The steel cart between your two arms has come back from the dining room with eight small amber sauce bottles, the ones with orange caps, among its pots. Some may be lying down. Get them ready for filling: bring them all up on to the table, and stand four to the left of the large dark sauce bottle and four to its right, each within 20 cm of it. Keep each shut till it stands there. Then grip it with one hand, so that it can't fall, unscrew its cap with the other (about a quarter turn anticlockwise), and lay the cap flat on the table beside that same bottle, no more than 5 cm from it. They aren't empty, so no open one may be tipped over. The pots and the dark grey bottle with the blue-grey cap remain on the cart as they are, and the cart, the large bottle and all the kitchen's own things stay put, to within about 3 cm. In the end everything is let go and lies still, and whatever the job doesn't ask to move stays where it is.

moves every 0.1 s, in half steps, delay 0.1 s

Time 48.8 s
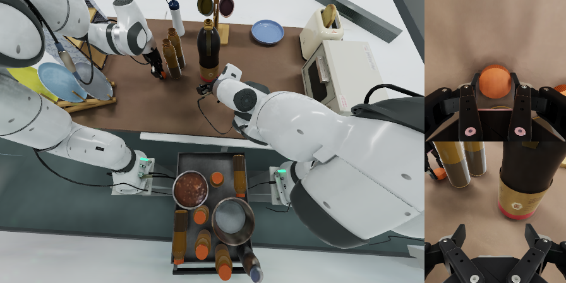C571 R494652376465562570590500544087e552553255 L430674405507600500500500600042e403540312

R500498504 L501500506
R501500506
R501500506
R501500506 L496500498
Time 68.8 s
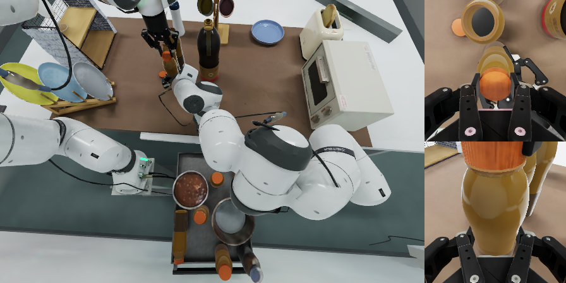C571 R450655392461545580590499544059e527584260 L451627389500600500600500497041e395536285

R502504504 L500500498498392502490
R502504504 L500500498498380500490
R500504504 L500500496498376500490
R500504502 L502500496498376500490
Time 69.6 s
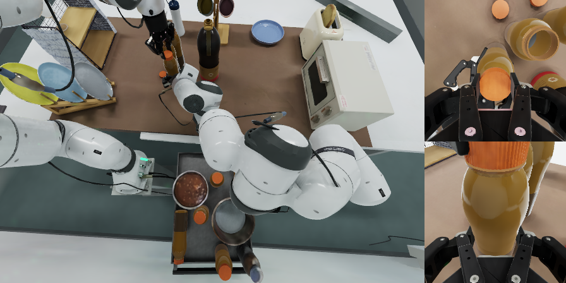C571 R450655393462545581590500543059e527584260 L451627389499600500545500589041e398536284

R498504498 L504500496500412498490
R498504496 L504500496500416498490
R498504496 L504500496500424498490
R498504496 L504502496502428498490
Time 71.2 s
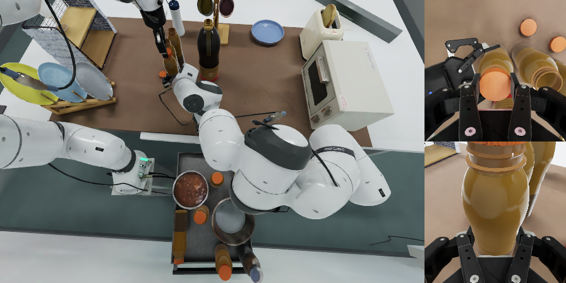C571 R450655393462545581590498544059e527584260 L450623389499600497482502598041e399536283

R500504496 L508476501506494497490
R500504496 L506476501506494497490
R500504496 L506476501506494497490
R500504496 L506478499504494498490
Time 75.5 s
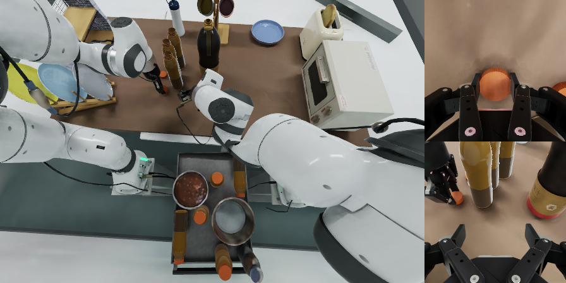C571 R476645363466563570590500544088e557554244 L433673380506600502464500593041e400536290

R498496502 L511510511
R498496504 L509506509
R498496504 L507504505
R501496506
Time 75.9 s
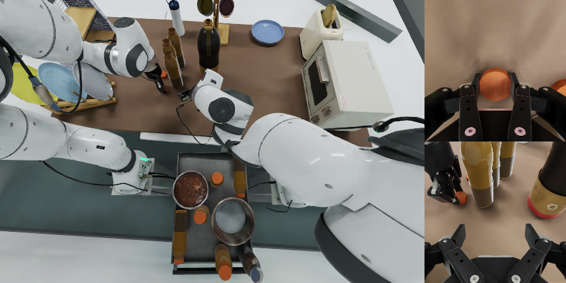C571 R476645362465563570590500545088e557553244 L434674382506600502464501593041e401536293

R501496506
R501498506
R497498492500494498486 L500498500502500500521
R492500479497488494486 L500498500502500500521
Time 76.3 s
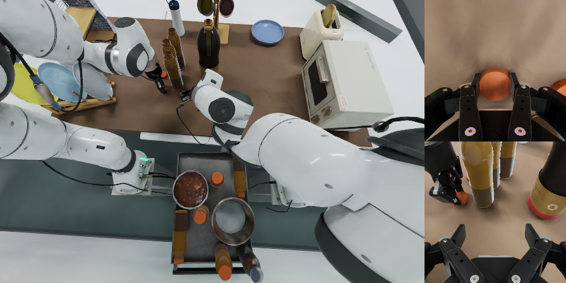C571 R475645362465562570589500545086e557553244 L434674382506600502464501593041e401536293

R480504440491472487488 L500484498502500500521
R468510405480456482500 L496472496500500500513
R458518362471440475500 L487434491
R455528336461430468500 L478398484
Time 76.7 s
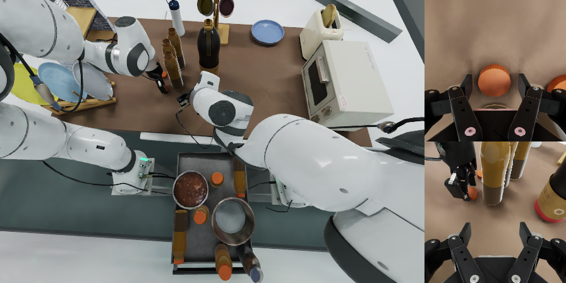C571 R471643354460564565581491558074e564549246 L436673383506600502464500593062e400536291

R456538320458424460500 L465352473
R459548315455422456500 L454318462
R470552360462440466500 L456354462
R470554360470440461500 L455362456504516502500
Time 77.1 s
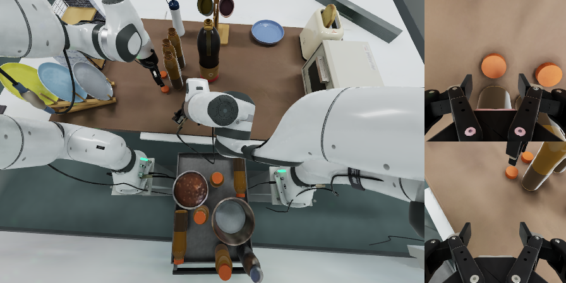C571 R465643330455579542555488583074e579539257 L434653382507600501463502593062e397537280

R469554354475434456500 L455374452502532504500
R467546334483426451500 L461390454500554504514
R466542321487420449500 L468402459500570504514
R469542318493420448500 L478424460503584506513
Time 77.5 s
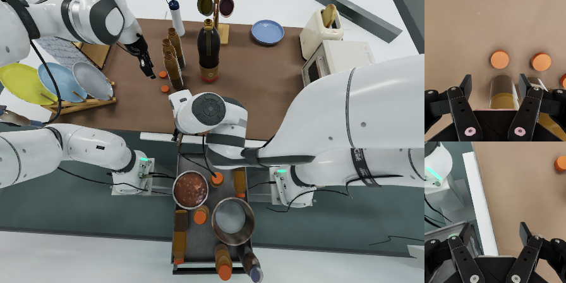C571 R461648309463589525521482596074e583537266 L432637378508600500482501598076e393539268

R474544320497418448500 L484444461501592506500
R478544323501416450500 L488454461501596506500
R478546325503416451500 L488456461501598506500
R482546325507414453500 L486456463503600506500
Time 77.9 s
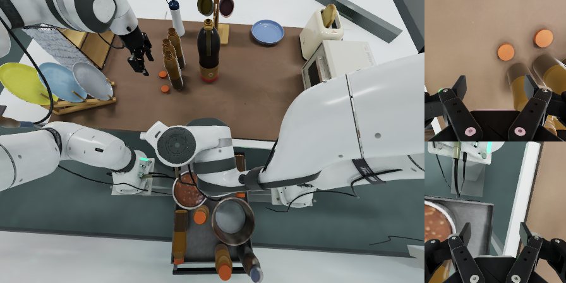C571 R459651284477595521478473594074e579538272 L433631375506600498528500596076e389539265

R484548325509414453500e394550605 L486452461503600506500
R490550322513414454500e385556578 L486452461502600504500
R495552328520414458500 L484450459502600504500
R503554331528414461500 L484452461504600504500
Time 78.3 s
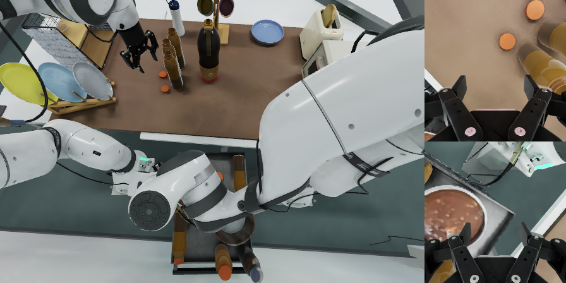C571 R458655258485595526437471572074e568542280 L435626373503600497570500571076e385540266

R507558332533414465500 L482452462504600504500
R511560336537414468500 L484452461504600504500e458518466
R514564338537416472500 L484452461504598504500e457518468
R512582358534426476500 L482454462504598504500
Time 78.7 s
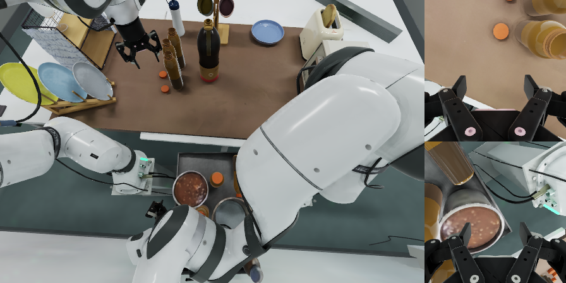C571 R459659232480590539411467531074e556549276 L437620370502600497595499530076e381541265

R510598380530438481500 L480454464504596504500
R506622419520458482500 L478462466504580502500
R503642447514472482500 L477468470504564502500
R499630474506486483500 L473478475502540502500
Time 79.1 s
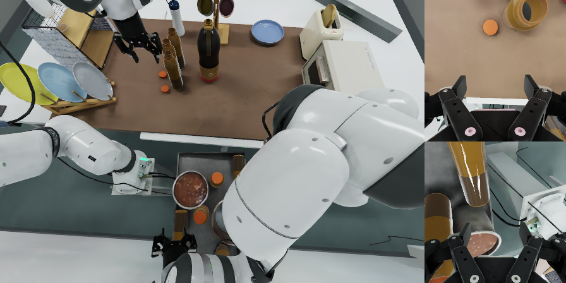C571 R461670216471585544406467501074e546556269 L439615367501600499599499489076e378541265

R501612486503494486500 L470486479502524502500
R501580492501500488500 L468490481500514504500
R503554494501500490500 L468492483500510504500
R505536493501500490500 L470492483500508504500
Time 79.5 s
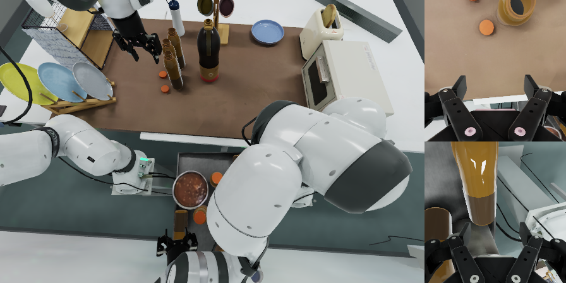C571 R460680215472585544405469499074e540562268 L439614367501600499598499482076e376542264

R508530495501500492500 L470492483500508502500
R508530497501500492500 L474492485502506502500
R510532499501500490500 L483494488
R508530499501500492500 L491500491
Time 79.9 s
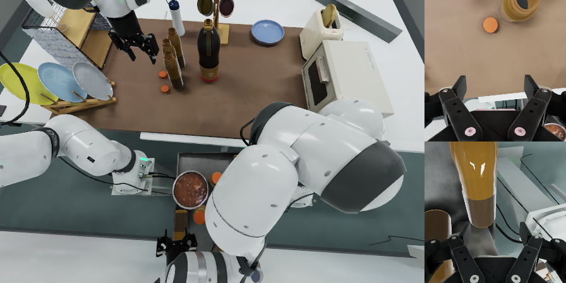C571 R460681214472585544405470499074e539563268 L435613365500600499598500479076e375543263

R506524499501500492500 L497506492
R502514498 L500508496
R500504498 L502506502
R500496498 L503504506
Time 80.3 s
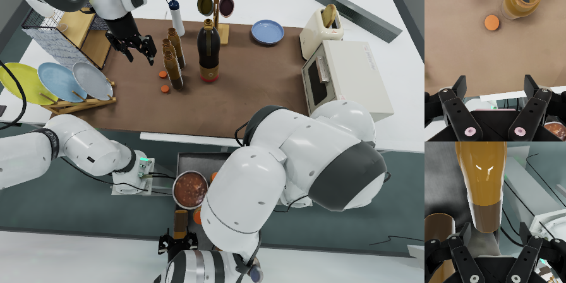C571 R461685214476586544404473499074e537566268 L434613364500600499598500479076e373544261

R500492498 L503500506
R502492500 L503500508
R502494502 L505500508
R502496504 L505500508
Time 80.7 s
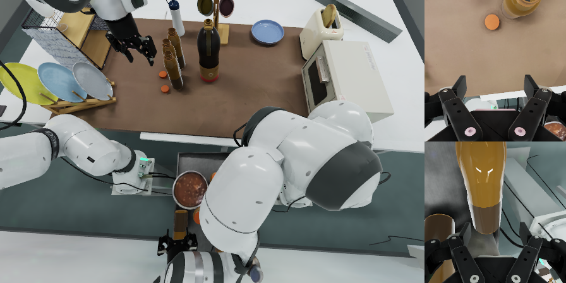C571 R461684213475586544404473499074e536566268 L434613364500600500598500478076e373544261

R501496506 L503500506
R501496506 L503500506
R501496506 L502500504
R501496506
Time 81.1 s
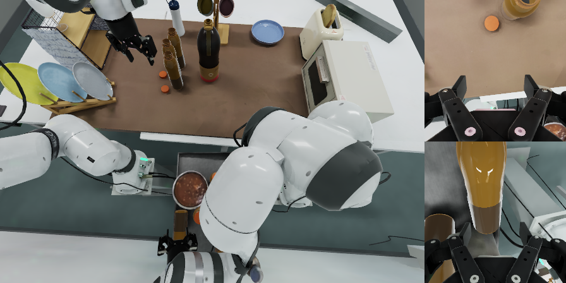C571 R461684214476586544404473499074e536566268 L435613364500600500598500478076e373544261

R501496506
R502496504
R502496504
R502496502
R502496502
R502496502
R502508502500500502506
R504520502500500502506
R504540500500500502505
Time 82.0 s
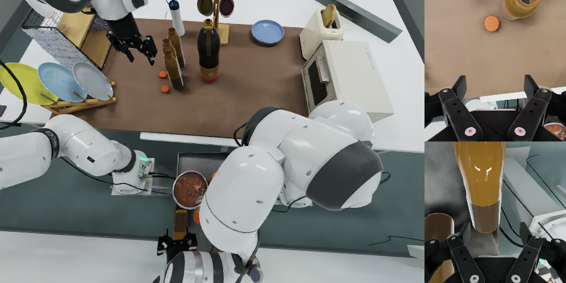C571 R460684214475586545404473498080e536566268 L435613364500600500598500478076e373544262

R502558498
R501570494
R501576488
R500580484494502503500
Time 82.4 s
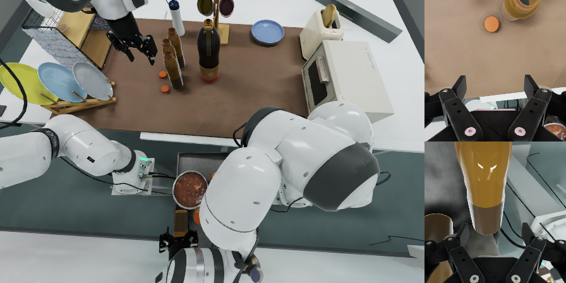C571 R461689216474585546404473497080e535568268 L435613365500600500598500479076e373543262

R500578482494502501500
R498574482494504501500
R498568482494504501500
R496554480494504501500
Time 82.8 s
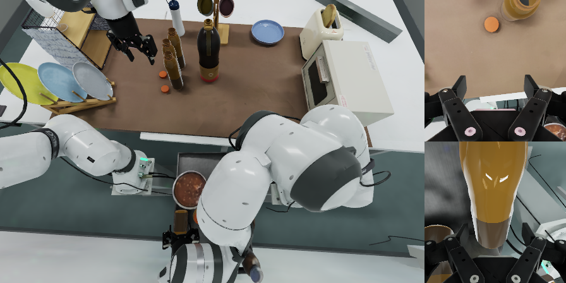C571 R461696216474585545404473496080e533571267 L435613365500600500598500479076e373543262

R494542481496504502500
R492532481496504502500
R492528481496504502500
R492528481496504502460
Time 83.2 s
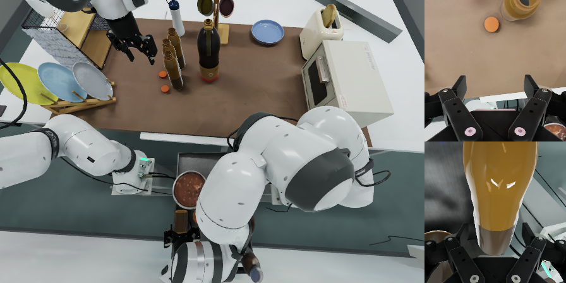C571 R462697216474585545404473496080e532572267 L435613365500600500598500479076e373543262

R492528481496504502460
R492526483496504500460
R495522486496504498460
R497516488496504498460e492514497
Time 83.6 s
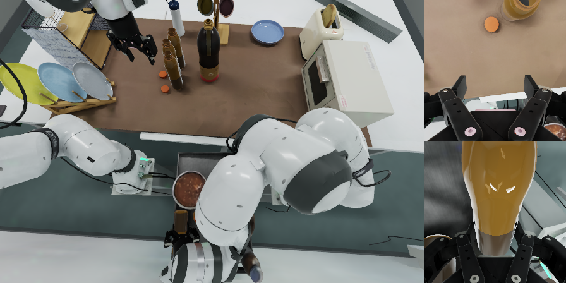C571 R461698215473585545404471497060e532573266 L435613365500600500598500479076e374543262

R497516488496504498460
R497516488496504498460
R497516488
R497516488
R497516488
R497516488
R497500488
R497486488
R493444489
R489404489
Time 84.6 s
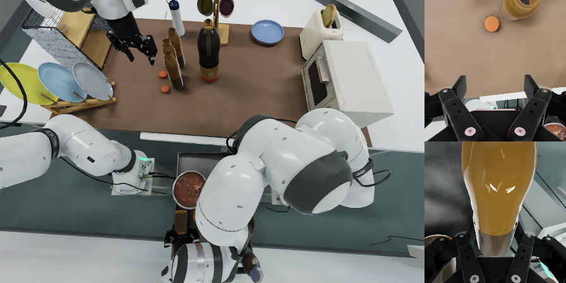C571 R461698215473585545404471497060e533572267 L435613365500600500598500479076e374543262

R483350492
R479304494
R489286511496502500490
R506290540500504500490
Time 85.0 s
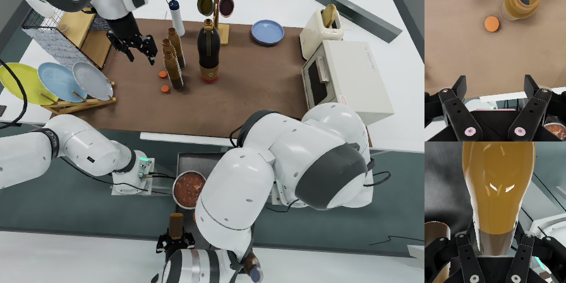C571 R456680212474587542404472501060e537566269 L435613365500600500598500479076e374543262

R519322589492522499490
R527354624482538498490
R533394664472556501490
R535422685462568506490e651400539
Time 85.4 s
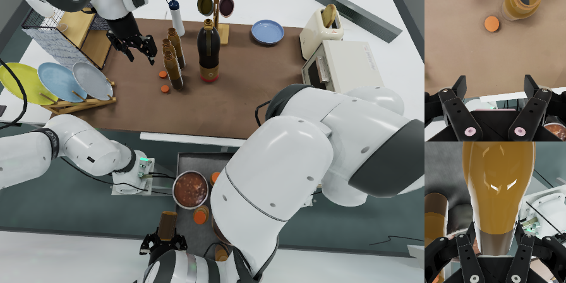C571 R455657223482591537406473520060e550554275 L435613365499600500598500479076e374543262

R538442693459576512490e662404510
R540450695462580518490
R544454691466582524490
R545458686471582527490
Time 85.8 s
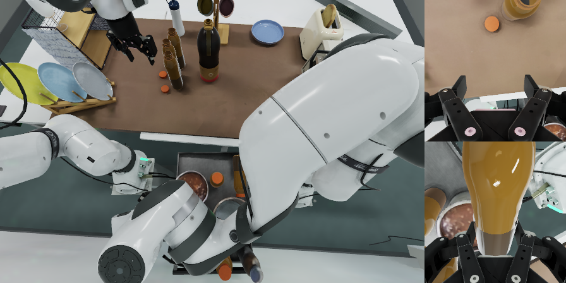C571 R455650250488598515425481563060e566544280 L435613365499600500598501479076e374543262

R543464687477582532490
R539468689484584538490
R535470689490584541490
R533470688493584545490
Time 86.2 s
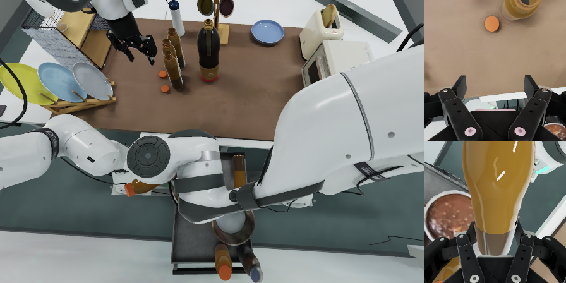C571 R457646275477597503460488591060e580538271 L435613365499600500598501479076e374543262

R531472684495584547490
R531476682495586549490
R530480680497586551490
R530480678501586552490
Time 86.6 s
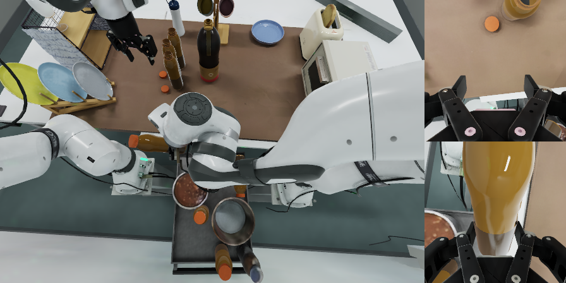C571 R457644300457590510503490599060e584537266 L435613365499600500598501479076e374543262

R531482668507582550490
R531486624510562535490
R527488608513554531490
R525492586512544523490
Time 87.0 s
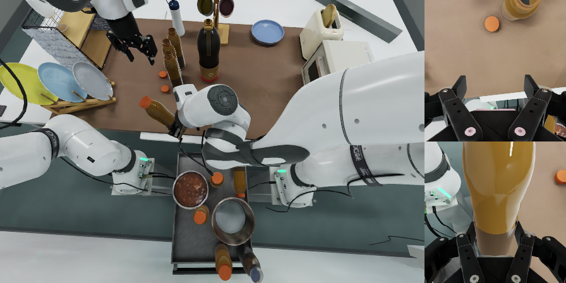C571 R458643320445579525538497593060e582537267 L435613365499600500598501479076e374543262

R527490604519550524490
R532498595520544518490
R535504623528556521490
R535514647535568525490
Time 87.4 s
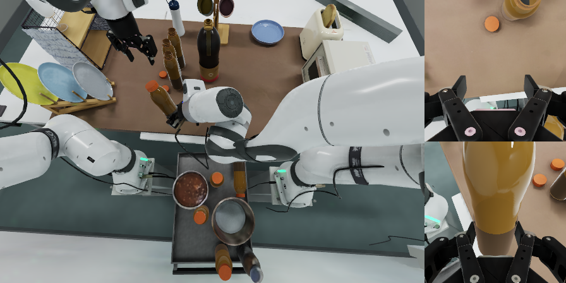C571 R458641331440571537555503583060e575540262 L435613365499600500598501479076e374543262

R536520673541580530490
R535534681547578523490 L510498503
R526540678548572517490 L521494506
R512540658545556509490 L550486515
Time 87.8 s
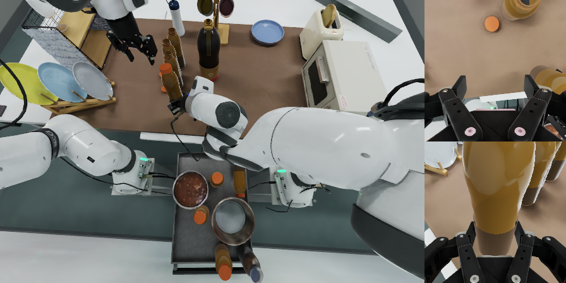C571 R462643351448558563580506560060e558551250 L435613365499600500598501479076e374543262

R500536639539540506490 L577478526
R494536623531526505490 L602480536
R494536615522518504490 L621486544
R496530603517512504490 L617504544
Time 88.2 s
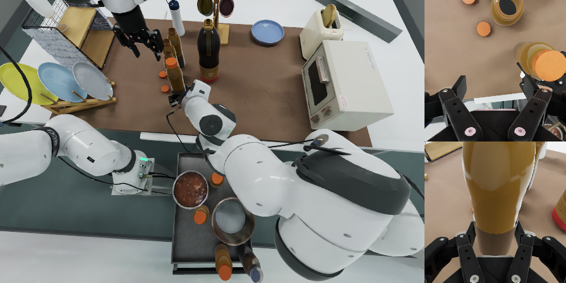C571 R460650366458549576588501548060e541568243 L445609367500600501598500479076e379541267

R497524591514510503490 L609520543
R501514568512508503490 L584528538
R505508548510506503490 L565530528
R507504533510504503490 L542518518
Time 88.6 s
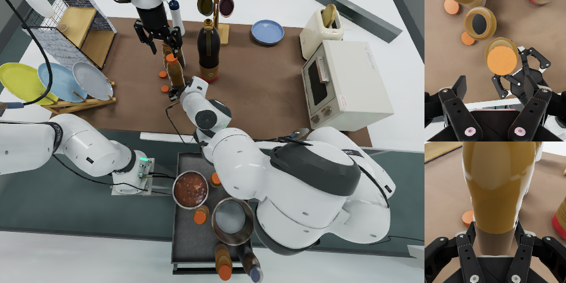C571 R459653373459548578589501546060e536573247 L458612372498600499598502478076e386537276

R509502527510504501490 L527508511
R511502529510504501490 L519500506
R513502529510506501490 L517498504
R513502529510506501490 L515498505
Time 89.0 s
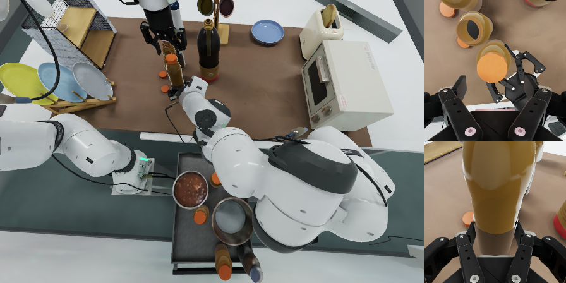C571 R459653374459547578589501546060e535574248 L459613373498600499598502478076e388537278

R510504523510504501490 L514500503
R506504516508502499490 L512500503
R503504508 L508502501
L504502502
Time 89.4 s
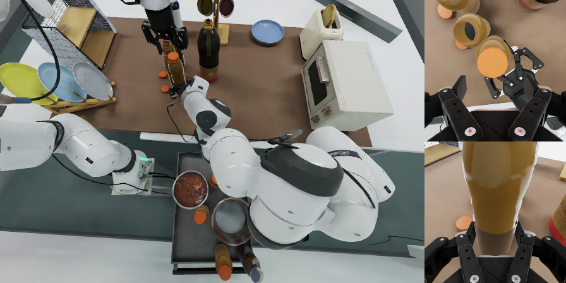C571 R460654377461544581590500544060e533578247 L461613373499600500598501479076e388537279

hold
R500496498 L498504502
R502494498
R502496498
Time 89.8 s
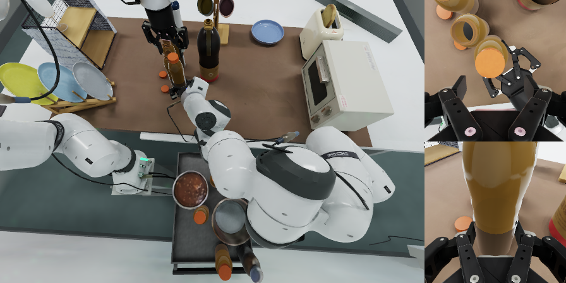C571 R460654377461543581590499544060e532579247 L461613373500600500598500479076e387537279

R502496498
R502496498
R502498496
R502498496
R502500496
R502500496
R505508489
R510516483500500500490
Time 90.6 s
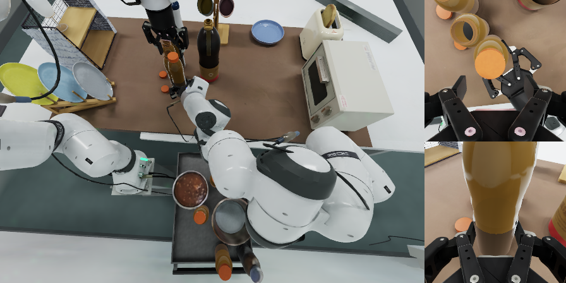C571 R460653377460543581590500544060e532579246 L461613373500600500598500479076e388537279

R514530476
R517540472
R518546476
R516544484
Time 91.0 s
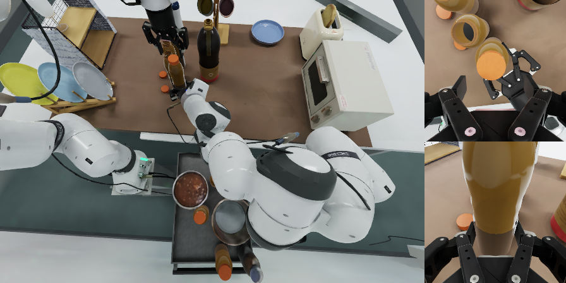C571 R460657375460545580590500544060e532579246 L461614373500600500598500479076e388537279

R516532494506500501490
R514520501508500501490
R513514505508500501490
R511512507508500501490
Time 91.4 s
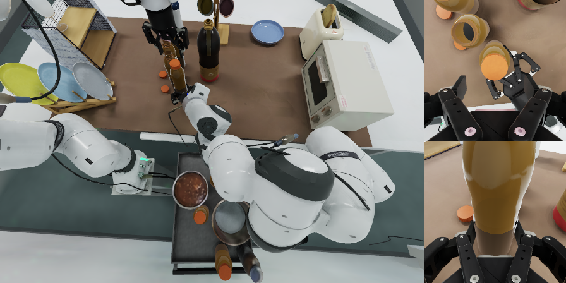C571 R461659373460545580590501544060e532580245 L461614373500600500598500479076e388537279

R511512505508500501517 L500512498
R511514507508500499517 L500528498
R507506511508500499517 L500552498
R501498514506502497510 L500566498
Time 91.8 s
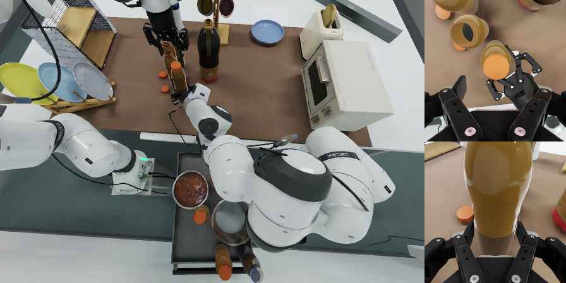C571 R461659373459543581589501545077e532581245 L461616373500600500598500479076e388537279

R499498512 L500558498
R495490513 L500552500
R489484513 L500544502
R487488509 L500530502
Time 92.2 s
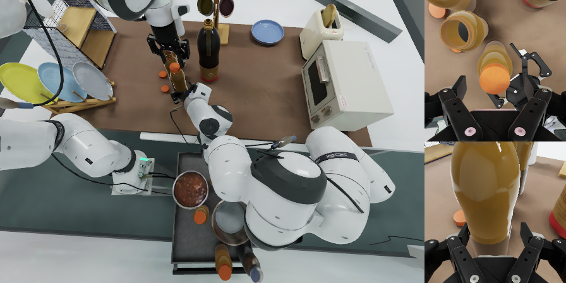C571 R462657375460541582590500544076e531582245 L461625373500600500598500479076e388537279

R489496507 L500518502
R490504503495500494500 L500508504
R494508501495500494500 L500502504
R494508501495500494500 L500500504
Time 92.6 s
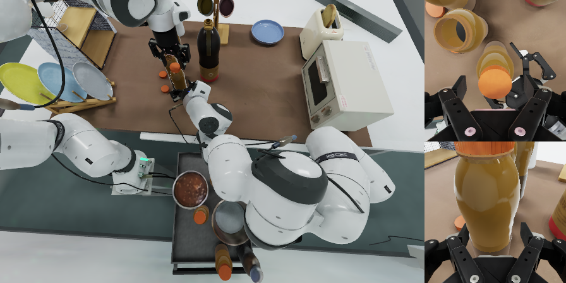C571 R461655376459540582590501544076e531582245 L461627372500600500598500479076e388537280

R494508501495500494460 L500500504498500500460
R494508501495500494460 L500500504498500500460
R494506501495500494460 L500500504498500500460
R500506502498500496460 L500500504500500500460
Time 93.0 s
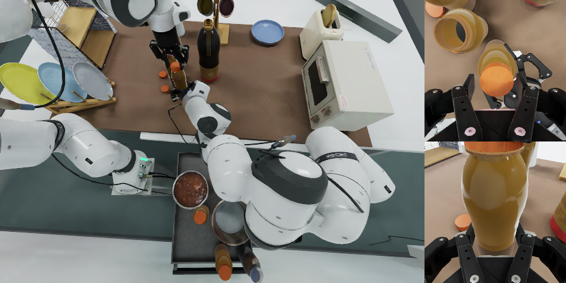C571 R460656376460542582590500544060e531582245 L461627372500600500598500479042e388537280

R502506500498498496460 L500498504500500500460
R502506498498498498460 L500498502500500500460
R502506498 L502498502500500500460
R502506498
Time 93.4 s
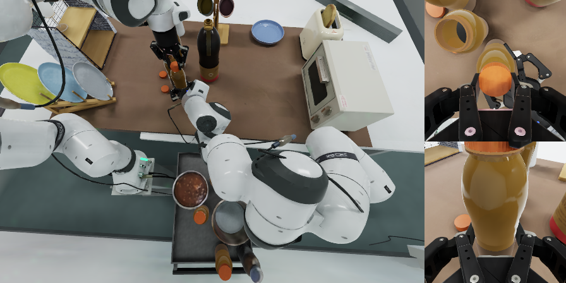C571 R460656377461542582590500544060e531582245 L461627373500600500598500479042e388537280

R502506498
R502506496
R500506496
R499506494 L502498500500486500490
